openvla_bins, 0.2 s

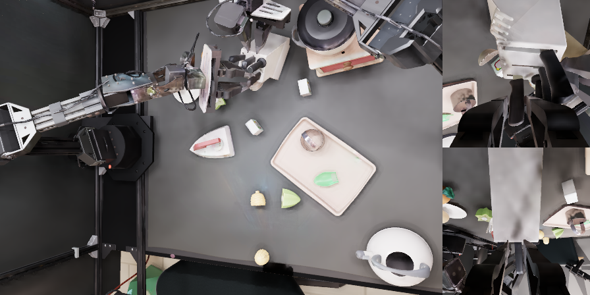R 72 -224 811, 0 68 73, 85 39 -37, 19. L 63 -154 816, 93 -13 35, 10 -82 -57, 18. Camera 915, -41 1 -91

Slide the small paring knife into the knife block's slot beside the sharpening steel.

128 128 128 128 128 128 84 127 130 126 128 127 129 143
